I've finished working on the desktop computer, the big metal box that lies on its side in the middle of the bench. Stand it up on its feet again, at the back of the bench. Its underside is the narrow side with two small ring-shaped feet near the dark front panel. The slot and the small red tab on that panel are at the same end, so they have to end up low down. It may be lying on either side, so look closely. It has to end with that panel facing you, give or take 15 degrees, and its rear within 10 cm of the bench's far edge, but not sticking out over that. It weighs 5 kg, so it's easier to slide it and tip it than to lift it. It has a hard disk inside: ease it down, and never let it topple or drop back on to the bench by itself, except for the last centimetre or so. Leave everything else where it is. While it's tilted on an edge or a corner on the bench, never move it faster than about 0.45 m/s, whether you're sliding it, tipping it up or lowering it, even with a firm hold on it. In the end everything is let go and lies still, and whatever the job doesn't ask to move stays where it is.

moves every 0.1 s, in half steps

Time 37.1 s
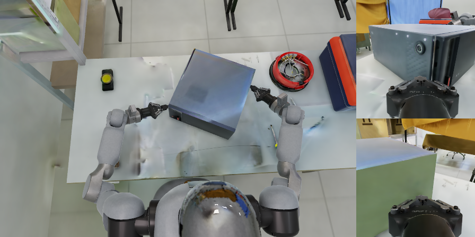C572 R598793396449540576583501555000e611755253 L491794366588530537539499408000e417750250

R501500496
hold
hold
hold
hold
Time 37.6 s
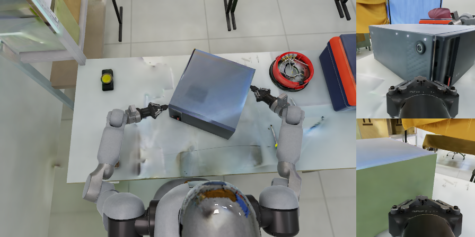C572 R599793395449540576583501555000e611755253 L491794366588530537539499408000e417750250

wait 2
R497498500502492501500 L508498494503504497500
R493494502504486501500 L516498490504508495500
R494490508503492500500 L522496489503506497500
R491484511 L528492484
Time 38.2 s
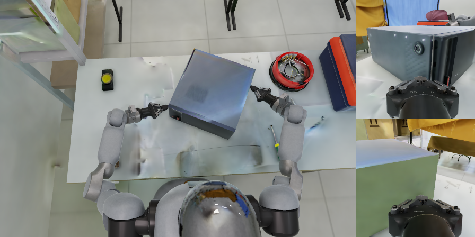C572 R598792395445539574580501560000e613754255 L491794365589528536537500407000e418750250

R489474514 L534486481
R486466520501496498500 L538478479
R484462529503490500500 L539474478500506497500
R482458537506486502500 L539472475501508496500
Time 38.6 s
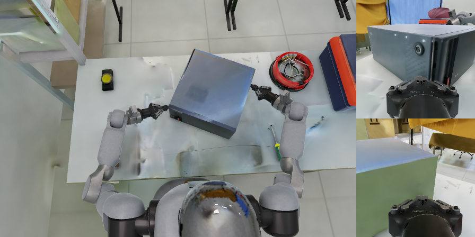C572 R598791397443541571579502562000e614753257 L492793364588530537539499408000e417750248

R478458546506484502500 L539470475502508494500
R500500500500500500500 L500500500500500500500
R500500500500500500500 L500500500
R497506495
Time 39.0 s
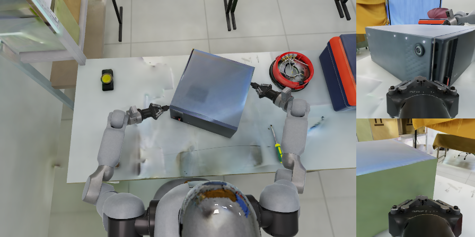C572 R598790398441541569576502564000e615751261 L492793364588530537539500408000e417750248

hold
R501502496
hold
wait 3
R496496502503498500500 L509498495501506496500
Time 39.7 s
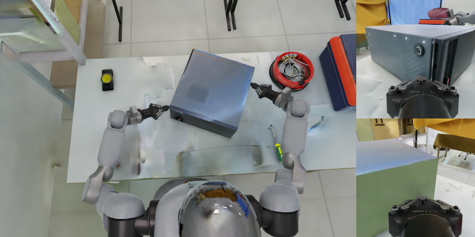C572 R598790398440541569576502565000e615751261 L493793364588530537539500408000e417750248

R490494502507496501500 L515496491504510493500
R488490505 L523494491502506494500
R485482509 L529488490
R482470516 L533480488
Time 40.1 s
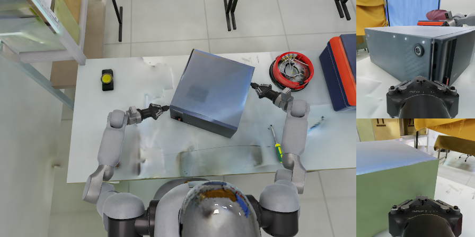C572 R598790398440540569576501565000e615751261 L492792364588529536538499408000e417750248

R481460523503494503500 L534474487501506496500
R476454535504494501500 L535470485501506496500
R470452546506494502500 L537468484502506494500
R500500500500500500500 L500500500500500500500
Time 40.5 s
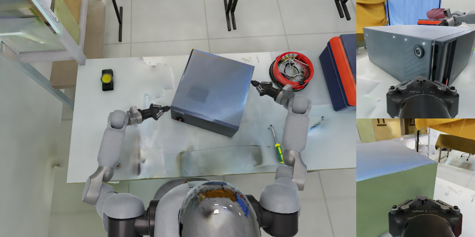C572 R598787400439541568575501567000e615749264 L494792363588530536538498408000e417750247

R500500500500500500500 L500500500
R498510483 L498508506
R500510484 L498508506
R499504494 L499506504
